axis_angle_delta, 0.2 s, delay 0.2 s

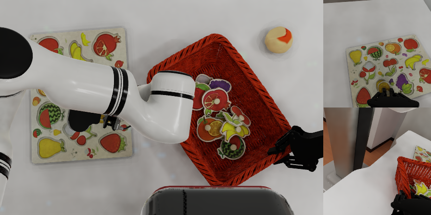R 174 -174 80, -20 72 -67, 81 51 31, 14. L 269 163 58, 9 35 -93, 98 -22 1, 12. Camera 139 39 851, 17 2 -99, 1 -100 -2

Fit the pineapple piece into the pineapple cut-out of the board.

right position: 0.0 0.0 0.0; rotation: -0.09 -0.96 0.28 0.1; gripper: 1.0
left position: -0.2 0.5 -1.9; rotation: -0.03 0.45 -0.89 1.9; gripper: 0.0
